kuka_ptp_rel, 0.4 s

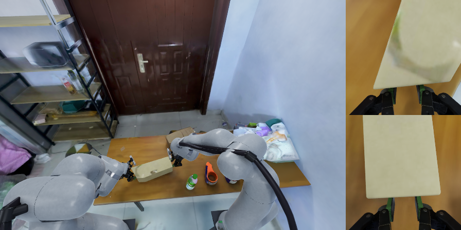R joints 20 16 14 -137 58 152 -122, 404 -17 69, -9 49 -87, 98 21 2, 38. L joints -12 -7 6 -167 -60 155 107, 330 282 68, 8 -40 -91, -83 -54 16, 37. Camera -97 5 1118, 70 -5 -71, -8 -100 -1

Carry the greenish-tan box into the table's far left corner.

R: PTP_REL {A1 -0.07, A2 -1.03, A3 -0.03, A4 -0.21, A5 -0.75, A6 -0.66, A7 0.99}
R: GRIP(39.0)
L: PTP_REL {A1 0.21, A2 -1.66, A3 0.29, A4 -0.43, A5 2.21, A6 -0.67, A7 -1.98}
L: GRIP(37.4)
